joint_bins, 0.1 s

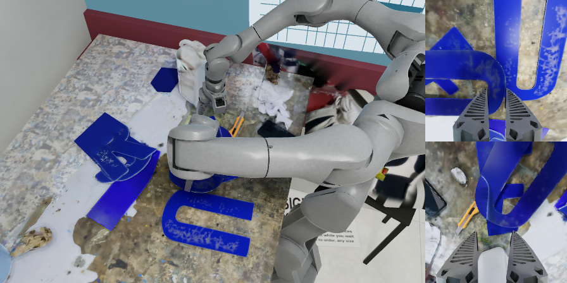R joints 7 -17 -125 -72 5 -5 58, 582 -97 94, 14 -11 -98, 62 78 0, 93. L joints -13 40 137 -107 17 5 -48, 469 191 54, 16 6 -99, -35 94 0, 49. Camera -1 708 1210, 35 -49 -79, -81 -59 1

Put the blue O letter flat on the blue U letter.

128 127 128 128 128 130 128 199 125 131 132 129 135 119 133 81
